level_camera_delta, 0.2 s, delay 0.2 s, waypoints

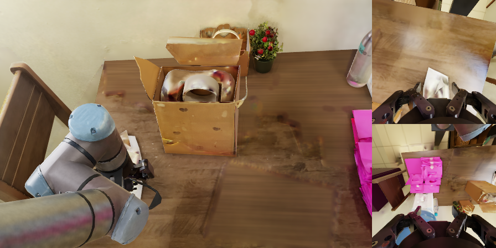R 411 383 342, 3 88 48, -100 -2 10, 87. L -231 795 385, -2 100 6, -99 -1 -16, 87. Camera 814, -8 81 58, 99 10 0

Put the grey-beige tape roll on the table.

L500467501501499500501
